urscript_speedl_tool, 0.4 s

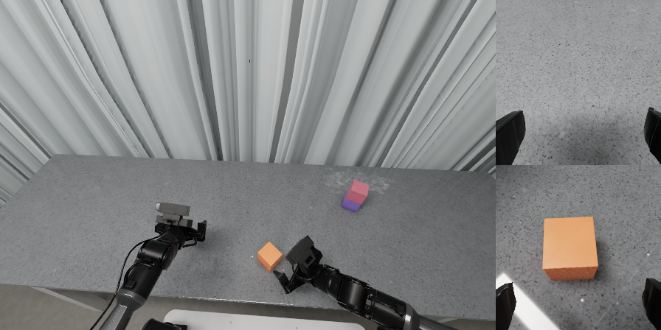R 124 679 240, -45 72 53, 75 -1 66, 99. L -196 621 347, 13 64 76, 99 -1 -16, 98. Camera 780, 0 71 70, 100 0 0

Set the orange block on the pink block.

speedl(in_tool([-0.002, 0.000, -0.001, 0.00, 0.00, 0.00]), a=5) # right
rq_move(0) # right
speedl(in_tool([0.000, 0.000, 0.000, 0.00, 0.00, 0.00]), a=5) # left
rq_move(0) # left
